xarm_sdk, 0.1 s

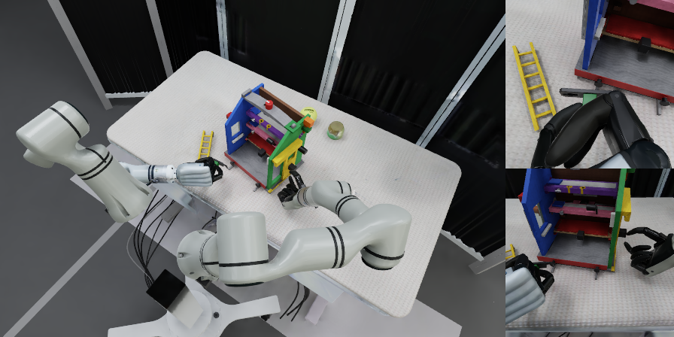R 406 -117 74, 82 57 0, 0 0 -100, 29, tips -17 96 111, -32 121 134, -29 87 77, -41 86 60, -60 81 54. L 294 109 76, 77 -1 -64, 8 -99 12, 15, tips 15 96 107, 40 110 135, 36 84 80, 48 85 63, 64 81 53. Camera -136 -338 976, 46 31 -83, 57 -82 0
right.set_servo_cartesian([406.1, -117.0, 74.5, -90.0, 0.1, -55.1])
right.set_gripper_position(235)
right.move_thumb(-16.5, 96.0, 110.7)
right.move_index(-32.5, 121.1, 134.1)
right.move_middle(-28.6, 86.8, 77.4)
right.move_ring(-40.9, 86.2, 60.0)
right.move_little(-59.8, 80.8, 54.2)
left.set_servo_cartesian([294.2, 108.7, 75.5, 169.7, -49.7, 12.6])
left.set_gripper_position(122)
left.move_thumb(15.0, 96.2, 107.2)
left.move_index(40.4, 109.5, 135.1)
left.move_middle(35.6, 84.5, 80.5)
left.move_ring(48.5, 85.2, 63.2)
left.move_little(64.0, 80.8, 53.0)

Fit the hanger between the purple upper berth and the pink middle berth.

right.set_gripper_position(290)
right.move_thumb(-16.2, 96.6, 109.9)
right.move_index(-32.5, 121.0, 134.1)
right.move_middle(-28.6, 86.8, 77.3)
left.set_servo_cartesian([317.6, 93.3, 98.2, 170.5, -49.4, 6.9])
left.set_gripper_position(0)
left.move_little(64.1, 80.8, 53.1)
